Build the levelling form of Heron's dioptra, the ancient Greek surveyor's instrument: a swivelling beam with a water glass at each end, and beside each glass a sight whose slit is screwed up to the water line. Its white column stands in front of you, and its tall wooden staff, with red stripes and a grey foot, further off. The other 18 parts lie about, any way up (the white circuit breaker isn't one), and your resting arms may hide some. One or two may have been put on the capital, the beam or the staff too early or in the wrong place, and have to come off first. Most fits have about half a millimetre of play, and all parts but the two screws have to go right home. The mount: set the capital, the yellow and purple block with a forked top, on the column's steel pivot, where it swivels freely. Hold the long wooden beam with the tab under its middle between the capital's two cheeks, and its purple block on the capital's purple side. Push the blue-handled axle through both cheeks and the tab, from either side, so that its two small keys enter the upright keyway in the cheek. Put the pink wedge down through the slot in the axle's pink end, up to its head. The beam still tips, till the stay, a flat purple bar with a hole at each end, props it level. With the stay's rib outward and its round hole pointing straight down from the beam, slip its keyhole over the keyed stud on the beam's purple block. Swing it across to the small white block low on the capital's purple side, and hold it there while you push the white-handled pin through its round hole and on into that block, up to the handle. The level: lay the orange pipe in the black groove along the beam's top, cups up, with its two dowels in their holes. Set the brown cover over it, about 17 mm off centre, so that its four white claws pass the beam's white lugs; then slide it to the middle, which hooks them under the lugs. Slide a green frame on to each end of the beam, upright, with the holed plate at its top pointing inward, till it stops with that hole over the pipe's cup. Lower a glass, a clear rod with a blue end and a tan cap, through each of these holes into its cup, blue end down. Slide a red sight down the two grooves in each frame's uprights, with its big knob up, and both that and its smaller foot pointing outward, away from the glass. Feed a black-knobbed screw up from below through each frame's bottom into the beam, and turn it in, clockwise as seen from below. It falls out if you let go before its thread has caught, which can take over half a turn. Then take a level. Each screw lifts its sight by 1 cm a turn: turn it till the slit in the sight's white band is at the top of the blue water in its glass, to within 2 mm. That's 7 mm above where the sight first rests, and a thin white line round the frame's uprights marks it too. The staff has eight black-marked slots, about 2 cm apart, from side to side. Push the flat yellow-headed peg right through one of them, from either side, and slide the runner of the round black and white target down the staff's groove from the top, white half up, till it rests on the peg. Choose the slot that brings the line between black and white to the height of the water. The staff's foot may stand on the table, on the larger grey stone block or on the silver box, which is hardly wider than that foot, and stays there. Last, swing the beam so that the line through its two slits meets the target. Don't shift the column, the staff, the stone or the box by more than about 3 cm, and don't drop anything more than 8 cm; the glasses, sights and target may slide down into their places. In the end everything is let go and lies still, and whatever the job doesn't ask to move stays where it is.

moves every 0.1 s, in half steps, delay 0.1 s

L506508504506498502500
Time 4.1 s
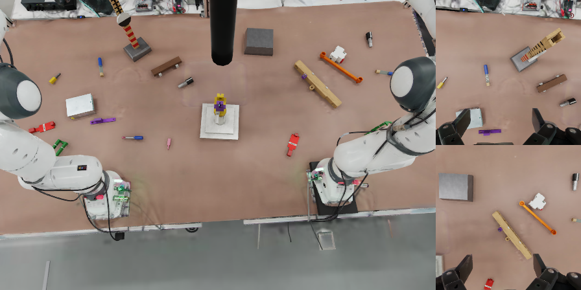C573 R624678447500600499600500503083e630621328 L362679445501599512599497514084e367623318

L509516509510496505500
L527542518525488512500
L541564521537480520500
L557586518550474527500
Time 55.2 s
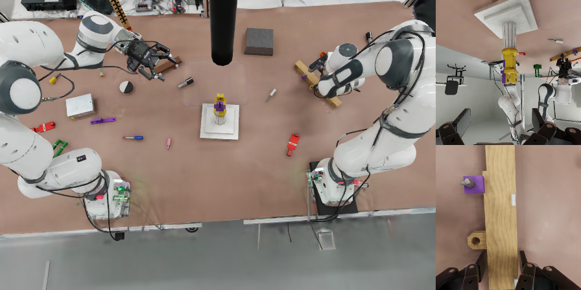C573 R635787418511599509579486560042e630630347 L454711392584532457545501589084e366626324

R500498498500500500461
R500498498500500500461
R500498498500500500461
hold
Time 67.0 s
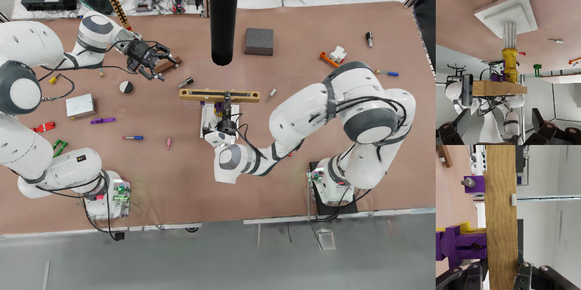C573 R509720372503500600500400500039e586634320 L454711392584532457546501589084e366626324

R504496498
R504496498
R504498498
R504498500
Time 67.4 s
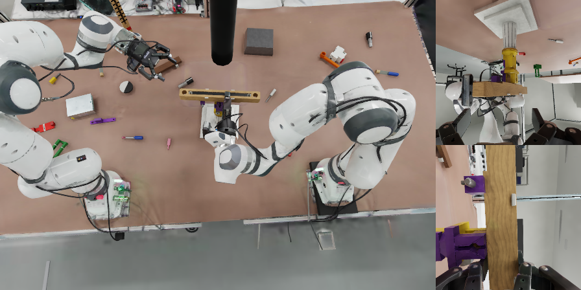C573 R509720372503500600501400500039e586634320 L454711392584532457546501589084e366626324

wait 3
R502500500498498500490
R502500500498494500490
R502500504500486500490
R502500506500480500490
R501500508498470500490
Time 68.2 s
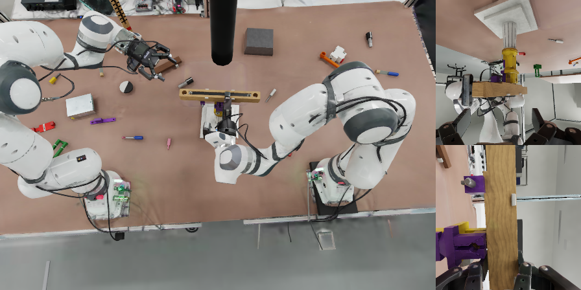C573 R509720372502499600501400499039e587633320 L454711392584532457546501589084e366626324

R503496512498464500490
R503496512496460498490
R503496514496458498490
R503496514496460498490
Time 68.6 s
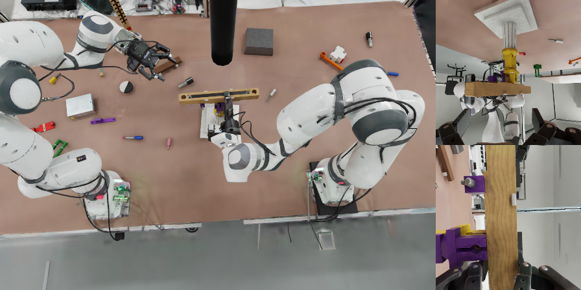C573 R508721373488498599501400498039e591630319 L454711392584532457546501589084e366626324

R505496512496460498490
R505496512496462498490
R505496512496466498490
R505496510496474498490
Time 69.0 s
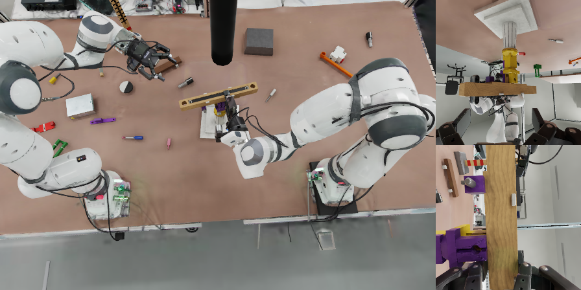C573 R507720374470498595502400498039e599626316 L454711392584532457546501589084e366626324

R507496508496480498490
R508496507498488498490
R510496507498492498490
R510496507498494498490
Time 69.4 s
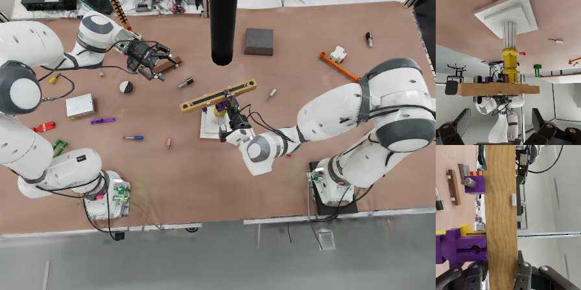C573 R506720375462498592502400499039e602624314 L454711392584532457546501589084e366626324

R510496507498494498490
R510496507
R510496505
R510496505
